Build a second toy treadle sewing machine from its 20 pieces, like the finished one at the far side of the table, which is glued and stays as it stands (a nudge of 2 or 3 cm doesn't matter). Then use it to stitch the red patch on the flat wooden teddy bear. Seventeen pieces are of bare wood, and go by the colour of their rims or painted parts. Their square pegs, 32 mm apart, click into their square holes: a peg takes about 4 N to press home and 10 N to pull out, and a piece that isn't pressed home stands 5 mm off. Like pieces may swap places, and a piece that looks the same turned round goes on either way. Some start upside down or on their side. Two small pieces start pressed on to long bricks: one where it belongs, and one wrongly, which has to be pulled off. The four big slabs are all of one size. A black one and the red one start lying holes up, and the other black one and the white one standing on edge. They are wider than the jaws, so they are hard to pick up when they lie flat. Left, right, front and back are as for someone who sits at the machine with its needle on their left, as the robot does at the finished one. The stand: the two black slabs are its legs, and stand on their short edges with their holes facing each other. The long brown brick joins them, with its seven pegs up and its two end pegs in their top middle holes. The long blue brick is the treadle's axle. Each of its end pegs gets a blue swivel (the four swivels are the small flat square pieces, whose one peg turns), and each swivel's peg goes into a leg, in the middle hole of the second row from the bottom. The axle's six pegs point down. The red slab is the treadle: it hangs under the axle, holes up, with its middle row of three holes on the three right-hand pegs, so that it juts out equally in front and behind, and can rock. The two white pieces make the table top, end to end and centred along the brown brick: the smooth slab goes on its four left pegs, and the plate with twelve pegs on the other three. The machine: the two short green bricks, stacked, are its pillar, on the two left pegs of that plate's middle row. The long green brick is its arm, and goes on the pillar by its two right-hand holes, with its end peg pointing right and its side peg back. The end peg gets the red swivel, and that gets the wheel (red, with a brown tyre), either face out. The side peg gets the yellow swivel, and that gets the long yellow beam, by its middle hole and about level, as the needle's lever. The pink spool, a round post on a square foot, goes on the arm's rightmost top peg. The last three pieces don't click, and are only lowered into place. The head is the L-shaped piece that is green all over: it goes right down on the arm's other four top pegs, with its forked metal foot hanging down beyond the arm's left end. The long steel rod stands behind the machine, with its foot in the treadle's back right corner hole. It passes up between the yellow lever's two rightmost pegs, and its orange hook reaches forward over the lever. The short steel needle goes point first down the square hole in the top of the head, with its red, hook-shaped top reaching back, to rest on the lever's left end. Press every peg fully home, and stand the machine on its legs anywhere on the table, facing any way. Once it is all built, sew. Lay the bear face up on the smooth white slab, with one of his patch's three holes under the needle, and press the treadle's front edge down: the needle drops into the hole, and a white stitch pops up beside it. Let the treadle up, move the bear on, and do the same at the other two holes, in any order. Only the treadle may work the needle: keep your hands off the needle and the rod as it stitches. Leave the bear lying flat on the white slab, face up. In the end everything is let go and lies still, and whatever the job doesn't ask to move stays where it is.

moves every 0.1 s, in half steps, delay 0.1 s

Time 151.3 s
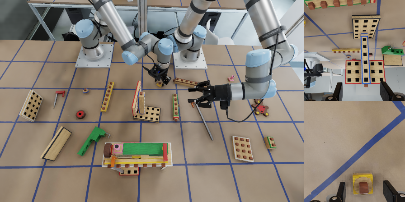C560 R523694398499600501422499562059 L551644342411543515484501401059

R444348490500484500507
R436376488500482500507
R436408490500482500507
R442440490500484500500
R446462492500486500500
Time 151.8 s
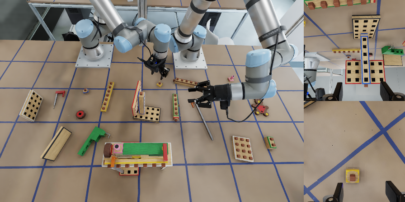C560 R516676397499600501417499556066 L551644342411543515484501401059

R448474492500488500500
R450478492500488500500
R452480492500488500500
R456482492500490500500
R456486492500490500500
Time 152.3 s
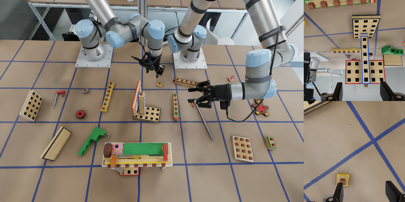C560 R509673396499600501414499551066 L551644342411543515484501401059

R454490492500490500500
R452494492500490500500
R450494492500490500500
R450496492500488500500
R450496492500488500500
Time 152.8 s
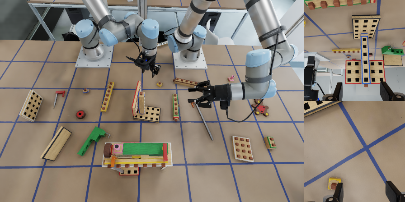C560 R501671395499600501411498546066 L551644342411543515484501401059

R450496492500488498500
R454496492500490498500
R454496492498490498500
R454496494498490500500
R452498492498490500500
